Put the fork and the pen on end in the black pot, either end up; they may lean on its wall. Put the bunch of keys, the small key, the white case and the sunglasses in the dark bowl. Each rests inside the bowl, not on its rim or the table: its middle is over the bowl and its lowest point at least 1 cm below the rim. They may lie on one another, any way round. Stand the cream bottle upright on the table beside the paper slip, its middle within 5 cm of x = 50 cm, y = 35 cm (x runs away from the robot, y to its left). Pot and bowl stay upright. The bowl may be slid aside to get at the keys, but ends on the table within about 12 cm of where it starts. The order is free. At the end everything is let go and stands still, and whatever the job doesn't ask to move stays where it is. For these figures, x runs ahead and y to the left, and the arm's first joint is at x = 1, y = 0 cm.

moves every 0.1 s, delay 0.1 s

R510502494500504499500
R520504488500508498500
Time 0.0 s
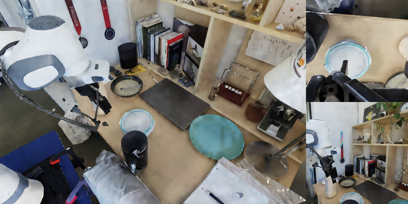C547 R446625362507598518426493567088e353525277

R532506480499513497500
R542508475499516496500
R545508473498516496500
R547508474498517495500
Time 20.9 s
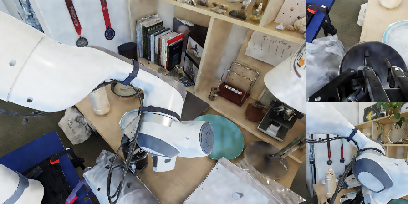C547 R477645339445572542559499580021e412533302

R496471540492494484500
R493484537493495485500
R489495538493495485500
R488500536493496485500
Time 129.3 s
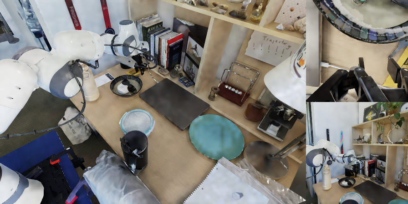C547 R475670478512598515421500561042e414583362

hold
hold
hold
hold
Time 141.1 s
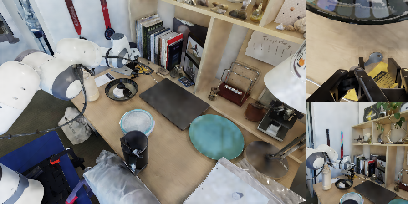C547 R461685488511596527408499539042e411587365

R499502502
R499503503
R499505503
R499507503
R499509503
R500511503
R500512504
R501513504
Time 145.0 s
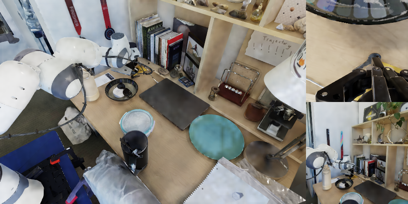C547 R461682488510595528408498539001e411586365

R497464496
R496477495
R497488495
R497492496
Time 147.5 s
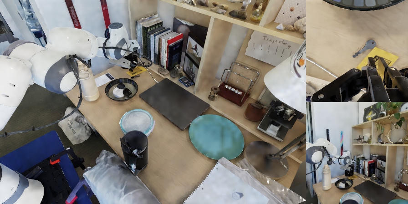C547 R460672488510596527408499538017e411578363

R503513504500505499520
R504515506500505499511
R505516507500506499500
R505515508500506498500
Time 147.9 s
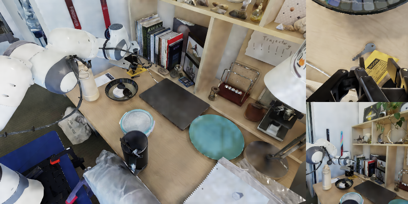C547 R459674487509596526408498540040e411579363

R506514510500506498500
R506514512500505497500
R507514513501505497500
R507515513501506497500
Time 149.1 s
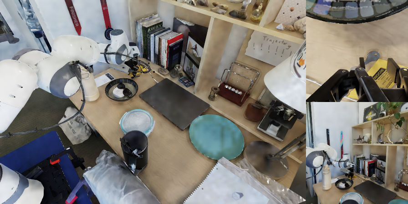C547 R460682488511597524412498547040e410586366

R506514511501503497500
R505514511501503497500
R505513511501503497500
R505513511501503497500
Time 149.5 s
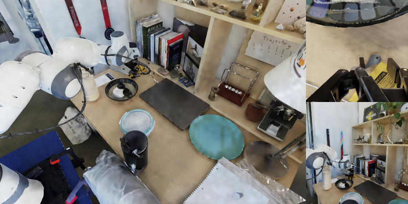C547 R460685488511597523412498547040e410588366

R505512511501503497500
R505512510501503497500
R504512510501503497500
R504512510501503497500
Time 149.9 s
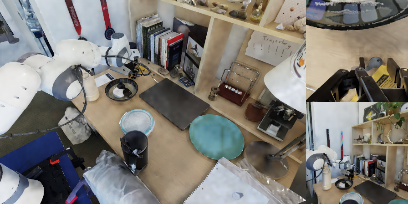C547 R460687488511597523412498547040e410590367

R504512510501502497500
R504513510502502497500
R504514510501502497500
R504516509501502497500
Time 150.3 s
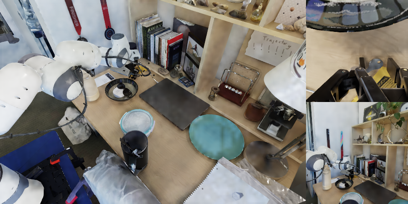C547 R460688488511597523412498548041e410591367

R504518509501502497500
R500500500500500500500
R500500500
hold
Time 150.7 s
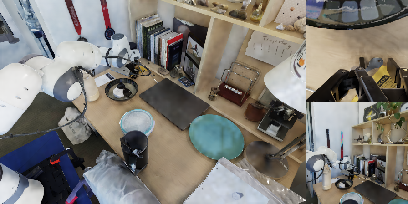C547 R461688489511597524412498548041e409592367

hold
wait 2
R501500501
R501499503
R502499506
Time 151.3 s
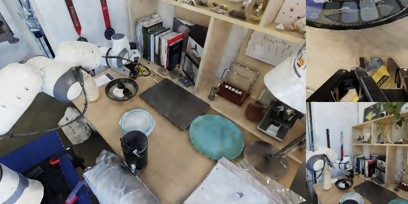C547 R461688489510597524412498548041e410592367

R504499509
R504499509
R503501510
R502504510
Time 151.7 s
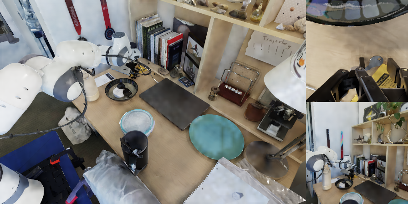C547 R461686488510597522412498548041e409592367

R502506509
R502506509
R502505509
R502505509
R502505509
R502505509
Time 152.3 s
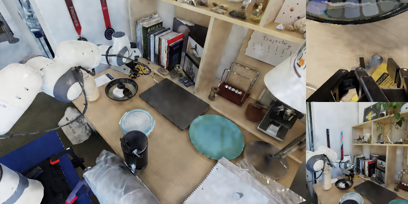C547 R461686488510597522412498548041e409592367

R503503509
R505498509
R500500500500500500500
hold
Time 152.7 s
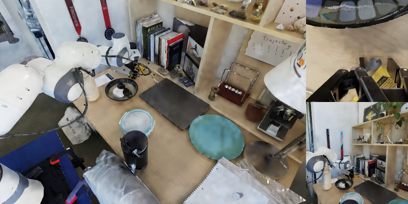C547 R460688489509597522412498547041e409594367

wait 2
R500496500
R500492500
R500488500501501499500
R501484501
R502483504502502498500
R504483506502502497500
R506483508503503497500
R509486509503503496500
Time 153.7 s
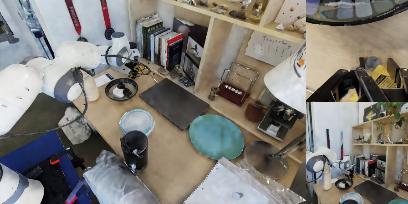C547 R459687489509597522412498547041e409593368

R511487510503504496500
R511489510503504496500
R510491509503504497500
R508493509503503498500
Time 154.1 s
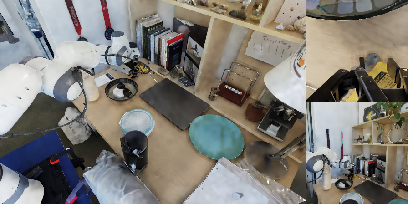C547 R460686490511597522412499547041e408594368

R508493508503503498500
R508492508503503498500
R508491508503503498500
R507491508503503498500
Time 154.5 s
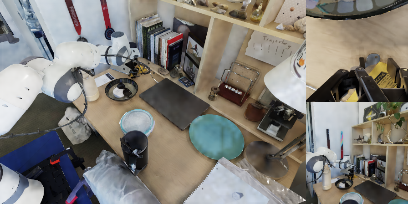C547 R460686490511597523412499547041e408594368

R507491508503503498500
R507492507503503498500
R507492507503503498500
R507492507503503498500
R507492507503503498500
R507491507503503498500
R507492507502503498500
R505494506502502498500
R504497505
R503498504
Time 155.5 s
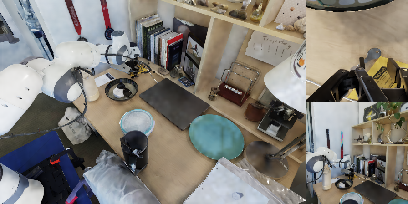C547 R461685491512596524412499548041e408594368

R503498504
R503498504
R503498503
R503498503
R503498503
R503498503
R503498503
R503498503
R503498503
R502498503
R502499502
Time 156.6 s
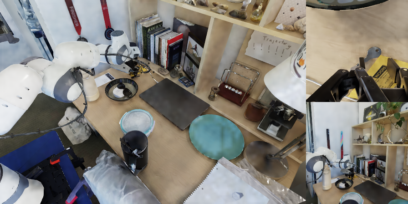C547 R462684492513596524413499549041e408595368

R501500502
hold
hold
hold
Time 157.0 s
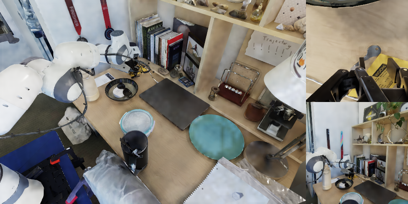C547 R462684492513596524413499549041e408595368

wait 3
R501502500
R502504500
R502505500
R501506501
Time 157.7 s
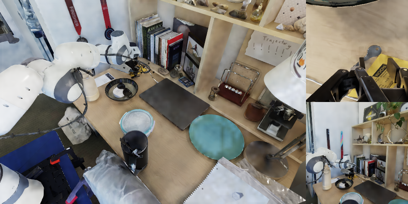C547 R462685492513596525413499549041e408596368

R501506501
R501506501
R501506501
R501506500
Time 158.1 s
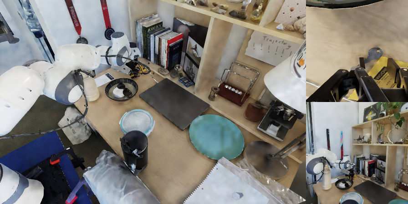C547 R462687492513596525413499549041e408598369

R501505500
R501505500
R501506500
R500508500
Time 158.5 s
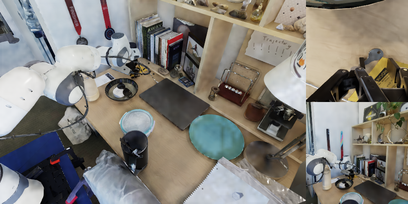C547 R462687493513596525413499549041e408599369

R500500500
hold
hold
hold
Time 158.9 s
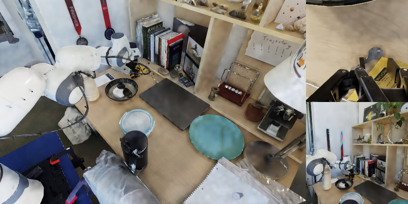C547 R462687493514596525413499549041e407599369

hold
R499500498
R499500497
R498500495
R497500493
R496500491
R495500489
R495500489
R495500488
R495500488
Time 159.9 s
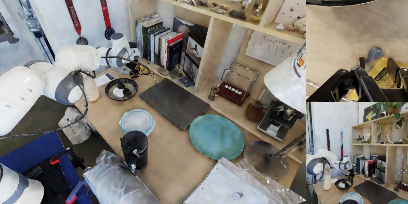C547 R462687493514595526413500549041e408598369

R495500489
R495500489
R495500489
R495500489
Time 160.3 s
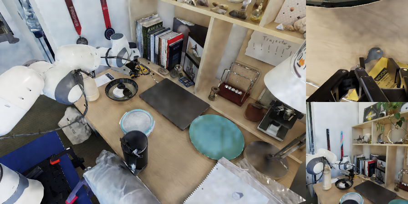C547 R462687493514595526413500549041e408597368

R496500489
R496500489
R496500489
R496500489
R496500489
R496500489
R496500489
R496501490
R495504490
R493508491
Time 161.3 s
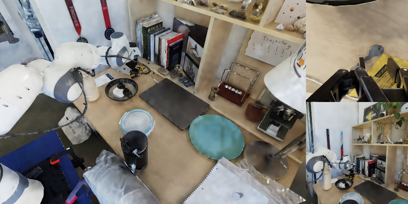C547 R463685492515595527413500549041e408595368

R492512492
R491514493
R492514493
R492514494
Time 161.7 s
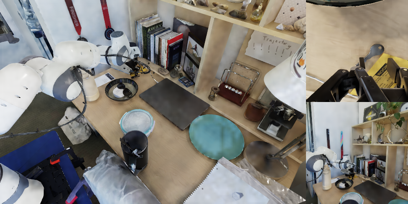C547 R463684492515595526413500549041e408593368

R493513494
R493512494
R493512494
R493512494
R493513494
R493513494
R494511495
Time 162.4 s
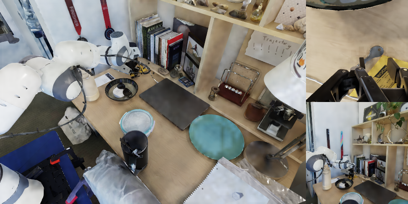C547 R462685491514596526413500549041e408593368

R496509496
R496508497
R496507497
R497505498
R498503500500500500500
R499502501
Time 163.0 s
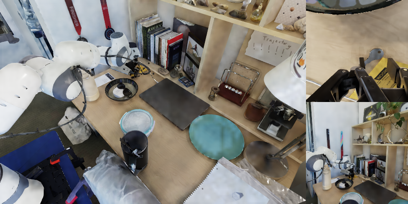C547 R462685491514596526413500549041e408593368

R498505500
R497509498
R497512497
R496514496498500501500
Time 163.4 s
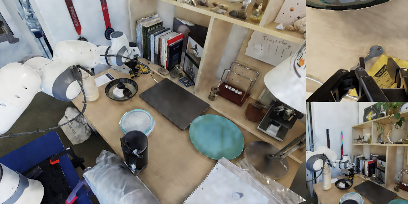C547 R462684492514595526413499550041e408592368

R496515496
R496515496
R496516496
R496517496
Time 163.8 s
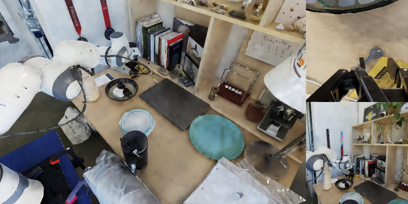C547 R462685491514596526413499550041e408592368

R496518496498499501500
R496518496
R496518497
R497518497498499501500
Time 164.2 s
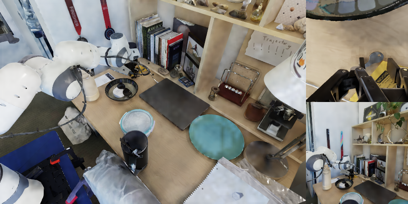C547 R462687490514596525413500550041e408593368

R497518497
R497518497
R497517498
R497516498
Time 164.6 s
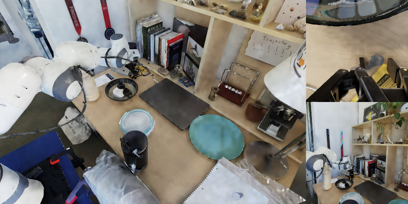C547 R461688490514596524413500550041e408593368

R500500500500500500500
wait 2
R499503499
R497506498
R497507498
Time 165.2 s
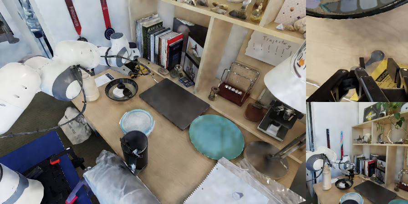C547 R462686490514596525413500550041e408592368

R497507498
R496509499
R496511499
R496512499
R496514500
R496515500
R497516500
R497517501
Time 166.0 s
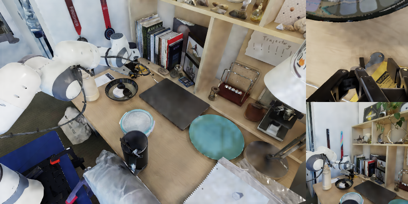C547 R462687490514596525413500550041e408592368

R497517501
R498517502
R498518502
R500500500
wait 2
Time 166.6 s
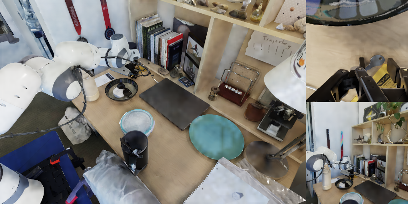C547 R462687490514596525413500550041e408593368

R499502500
R498505499
R498507499
R498507499500500500460
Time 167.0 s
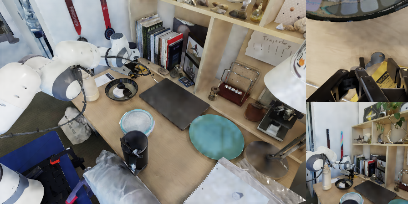C547 R462687490514596525413500550041e408592368

R498507499500500500460
R498507499500500500463
R498506499499500501473
R497507498499500501481
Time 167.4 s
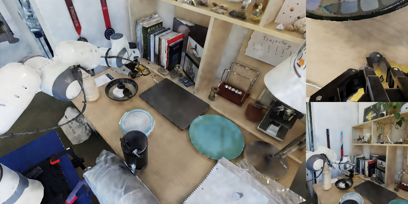C547 R462687490514596526413500550010e408592368

R497507498499500501490
R498507498
R497507498
R497507498
R497507498
R497507498
R498507498
R498506498
R498506498
R498506498
R498503498
R497500498
R497495498
R497490497
R497482497
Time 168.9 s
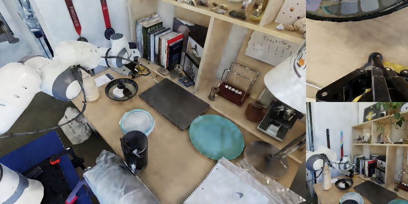C547 R462687490514596525413500550000e408592367

R497474497
R497467496
R497464495
R496466493
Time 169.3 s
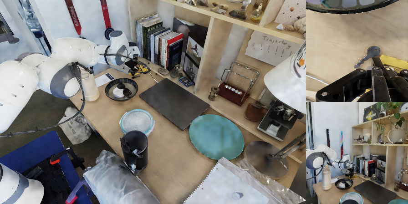C547 R462682490515595526413500550000e408588367

R496469493
R495478493
R495486494
R495492495
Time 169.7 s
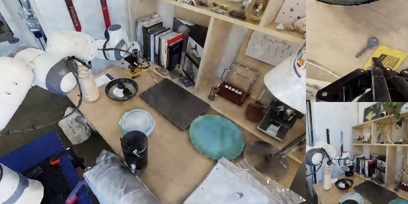C547 R462674490515595526413500550000e408583366

R495495496
R496495497
R496494498
R497493499
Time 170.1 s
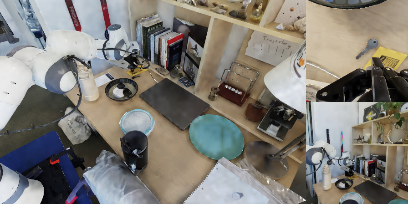C547 R462675489515596525413500550000e408582366

R497493499
R497493499
R497493499
R497493499
R497493499
R497493499
R498494499
R498497500
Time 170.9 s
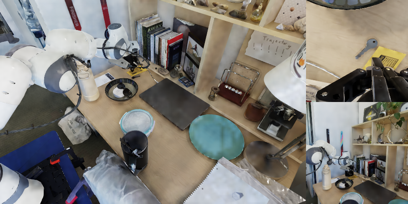C547 R462673489514596525414500550000e408582365

R498499500
R498501500
R498501500
R498501500
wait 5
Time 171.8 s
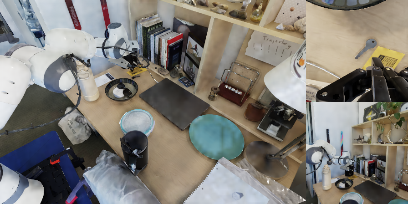C547 R461673489514596525414499550000e408581365

hold
hold
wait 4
R500503501500499500540
R501505502500499500540
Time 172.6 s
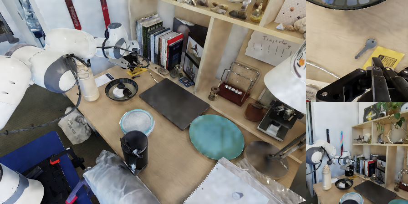C547 R461673489513596525413499550002e408581365

R501508503500500500537
R502510505500500500528
R503513506500500500520
R504514508501500500511
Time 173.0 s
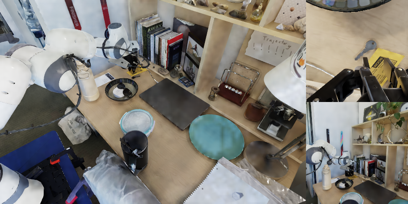C547 R461674488513596524413500549033e408581365

R505515510
R506514512
R506512513
R506512513502499499500
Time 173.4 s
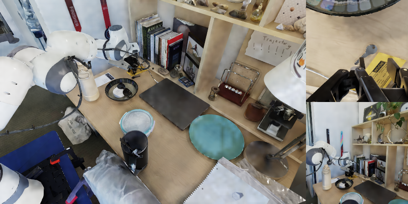C547 R461676488512597523413499549040e408583366

R505513513
R505514513
R505514513
R505514513
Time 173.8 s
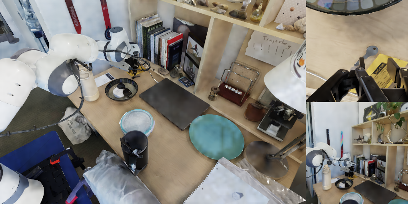C547 R461679489512596523413499548040e408586366

R505514513
R504514513
R504513512
R503513512
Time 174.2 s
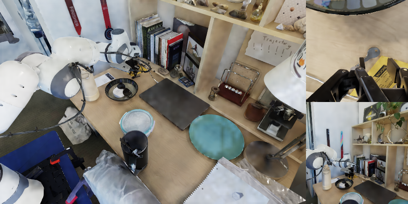C547 R462682489512596524413499548040e409589367

R503513511
R502511510
R502511510
R502511510
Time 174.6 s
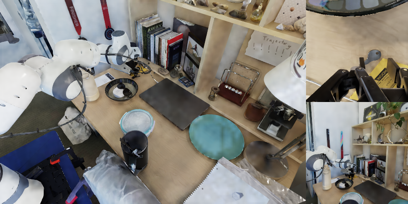C547 R462684490511597524413499548040e409592367

R502511510
R502512510
R503512510
R503512510
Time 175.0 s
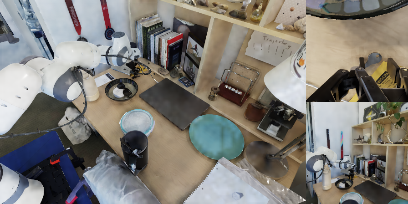C547 R462686490511597523413498548040e409594368

R503512510
R503512510
R503512510
R502515509
